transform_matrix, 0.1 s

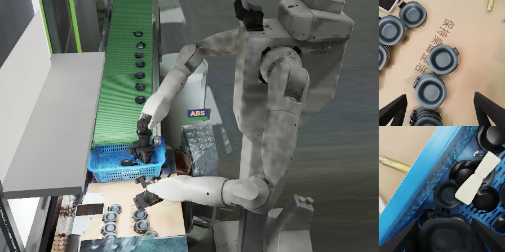R 577 -146 115, 14 9 -99, 66 -75 2, 58. L 552 204 145, 29 -41 -87, -84 -54 -2, 73. Base. Head -6 61. Camera 438 1463 1418, -5 -82 -56, -100 6 0
right matrix: 0.740 0.659 0.136 0.577 0.653 -0.752 0.090 -0.146 0.162 0.022 -0.987 0.115; gripper: 0.058
left matrix: 0.461 -0.840 0.286 0.552 -0.733 -0.542 -0.410 0.204 0.499 -0.021 -0.866 0.145; gripper: 0.073
base: 0.000 0.000 0.000
head: -0.100 1.057

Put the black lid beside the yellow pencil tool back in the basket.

right matrix: 0.733 0.669 0.122 0.576 0.663 -0.743 0.090 -0.149 0.151 0.015 -0.988 0.095; gripper: 0.052
left matrix: 0.460 -0.841 0.285 0.552 -0.735 -0.541 -0.409 0.204 0.498 -0.022 -0.867 0.145; gripper: 0.074
head: -0.100 1.058
